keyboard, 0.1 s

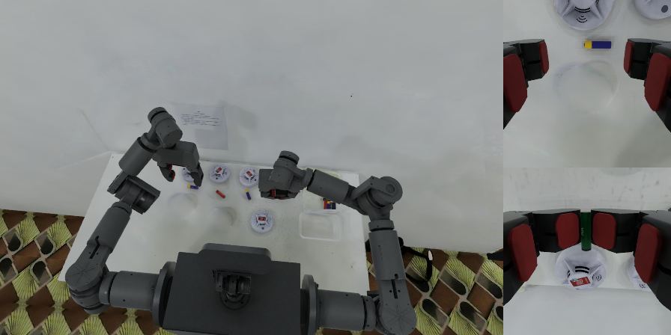R 130 1236 625, 0 98 20, -100 -1 3, 2. L -276 1181 676, 1 100 7, 97 0 -22, 106. Camera 1271, 1 85 53, 100 -1 0

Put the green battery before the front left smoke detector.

R> x2
